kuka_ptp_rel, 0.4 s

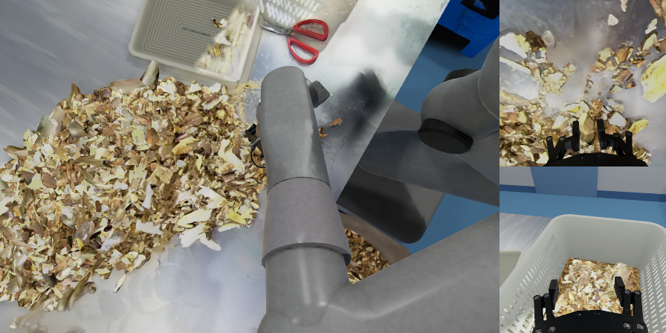R joints -6 12 34 -125 1 48 49, 459 -337 312, 93 25 -29, 26 -97 1, 71. L joints -85 53 123 -108 -2 41 -52, 325 276 37, 5 17 -99, -96 29 0, 22. Camera 298 376 768, 4 -7 -100, -86 -50 1

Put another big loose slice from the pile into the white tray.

L: PTP_REL {A1 -3.11, A2 -0.07, A3 -0.67, A4 -1.12, A5 -0.43, A6 0.29, A7 -3.25}
L: GRIP(0.0)
